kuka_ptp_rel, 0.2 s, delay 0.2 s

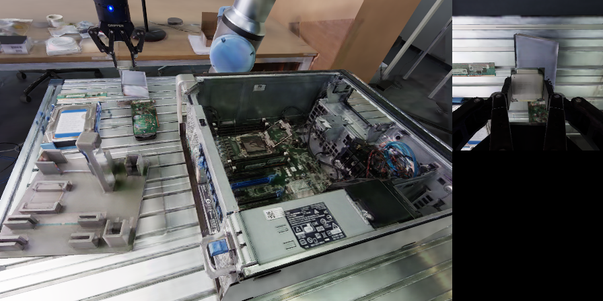R joints -21 -106 140 -125 -90 -110, 335 15 98, 0 0 -100, -100 0 0, 44. Camera 267 689 418, -28 -63 -72, -95 28 12

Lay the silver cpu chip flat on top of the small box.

PTP_REL {A1 0.00, A2 0.07, A3 -0.06, A4 0.00, A5 0.00, A6 0.02}
GRIP(3.6)
